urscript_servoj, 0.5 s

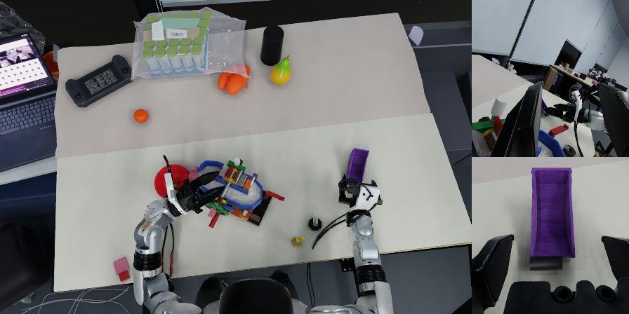R joints -8 -47 6 7 52 9 -8, 362 -316 41, 92 -19 -34, -20 -98 0, 75. L joints -27 34 9 -10 -66 39 -44, 310 77 222, 41 -86 31, -87 -26 42, 41. Camera 64 33 1021, 36 0 -93, -1 -100 -1
servoj([-0.1466, -0.8162, 0.0985, 0.1301, 0.9139, 0.1614, -0.1332]) # right
rq_move(21) # right
servoj([-0.4632, 0.5916, 0.1603, -0.1668, -1.1599, 0.6748, -0.7756]) # left
rq_move(127) # left

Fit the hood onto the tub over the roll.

servoj([-0.2312, -0.7703, 0.1360, 0.2574, 0.8772, 0.1243, -0.1054]) # right
rq_move(59) # right
servoj([-0.4659, 0.5910, 0.1570, -0.1687, -1.1587, 0.6752, -0.7747]) # left
rq_move(125) # left
